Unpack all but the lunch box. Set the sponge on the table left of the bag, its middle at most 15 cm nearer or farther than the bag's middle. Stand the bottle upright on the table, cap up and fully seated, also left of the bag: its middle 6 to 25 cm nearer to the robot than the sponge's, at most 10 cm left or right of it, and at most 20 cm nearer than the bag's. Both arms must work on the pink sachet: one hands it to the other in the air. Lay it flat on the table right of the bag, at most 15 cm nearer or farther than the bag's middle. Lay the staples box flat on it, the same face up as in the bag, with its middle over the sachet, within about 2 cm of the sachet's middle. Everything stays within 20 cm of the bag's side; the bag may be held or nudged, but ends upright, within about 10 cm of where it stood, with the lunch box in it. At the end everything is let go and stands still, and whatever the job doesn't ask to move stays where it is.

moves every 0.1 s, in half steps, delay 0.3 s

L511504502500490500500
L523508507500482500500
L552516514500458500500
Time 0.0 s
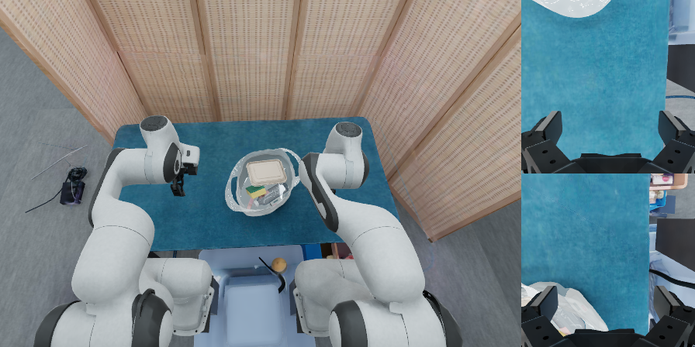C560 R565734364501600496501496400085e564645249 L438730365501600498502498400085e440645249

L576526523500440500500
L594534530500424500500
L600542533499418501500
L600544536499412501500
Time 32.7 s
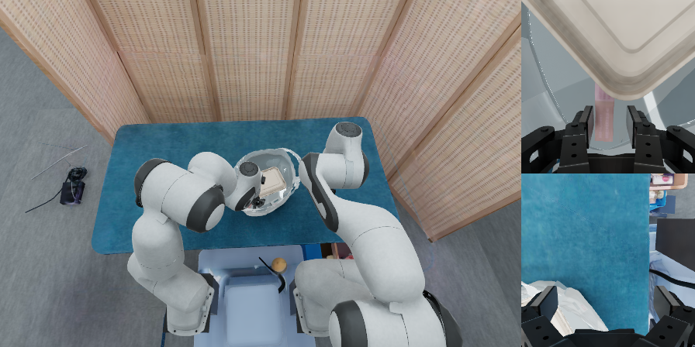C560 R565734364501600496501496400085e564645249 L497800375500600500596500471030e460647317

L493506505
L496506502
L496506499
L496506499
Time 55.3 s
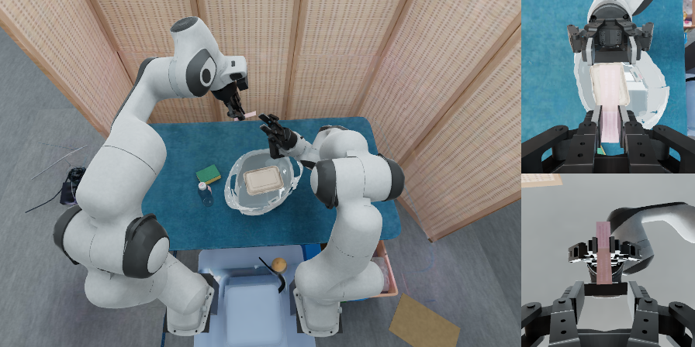C560 R507685404436423495509500400040e563651330 L491679403534594503507500400014e435637288

L501506501
L500504503
L499502504
L499500504
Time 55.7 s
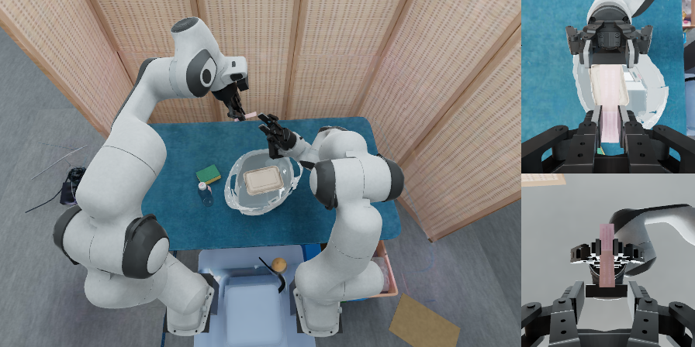C560 R506685404436423496507500400040e563651329 L491679403534594502507500400014e435637288

L499500504
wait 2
R489488498
R476478497
R461464495
R453456493
R460460494
R473470494
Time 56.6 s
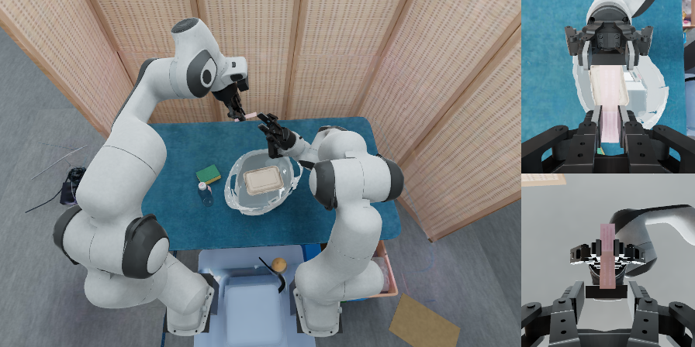C560 R505684404436424496506500400040e562650328 L491679403534594502507500400014e435637288

R489482498
R497490500
R501496501494496500500
R501496501496496502500
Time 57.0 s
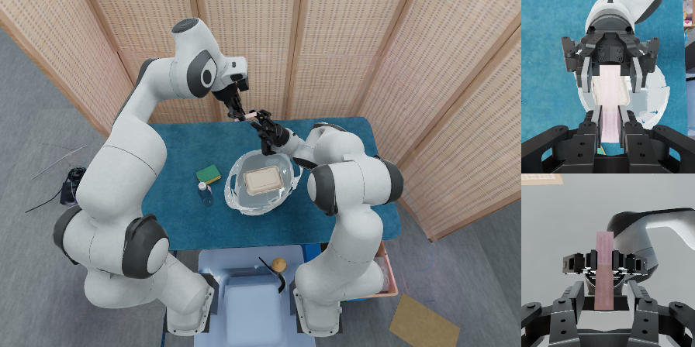C560 R498679403436424494506502400040e561649325 L491679403534594503507500400014e435637288

hold
R501496501
R501496501496498502460
R501498501497498500460
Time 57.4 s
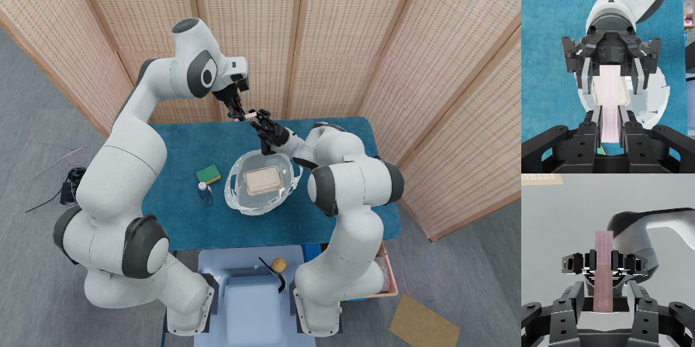C560 R498678403435424495506502400040e561648324 L491679403534594503507500400014e435637288

R503498500499498501463
R504500501500500500472
R504498498500500500481
R503498497500500500484
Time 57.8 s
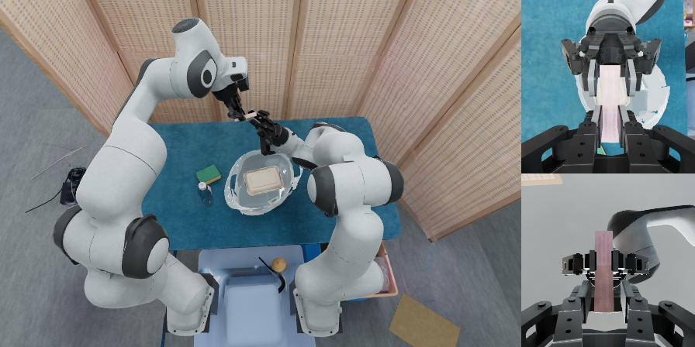C560 R498678403436423495507500400024e561648324 L491679403534594503507500400014e435637288

R503498497500500500485
R503498497500500500485
hold
hold
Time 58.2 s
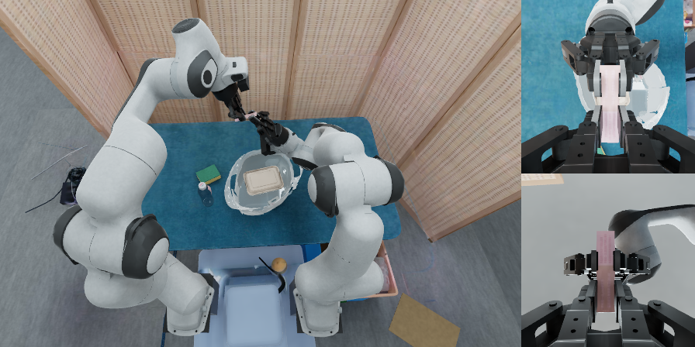C560 R498678403436423496507500400015e561648324 L491679403534594503507500400014e435637288

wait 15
L497502500500500500526
L497502500500500500526
L497502500500500500525
L501500499500500500517
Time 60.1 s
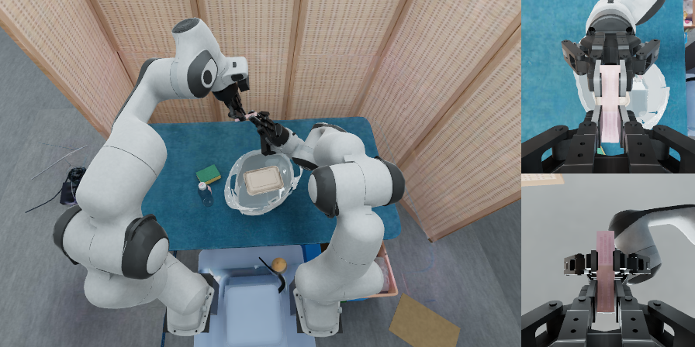C560 R498678403436423496507500400015e561648324 L492679403534594503507501400014e435637288

R495508503 L511498497500502500509
R493510505 L515498495
R495510506 L515498495
R495508506 L512498495
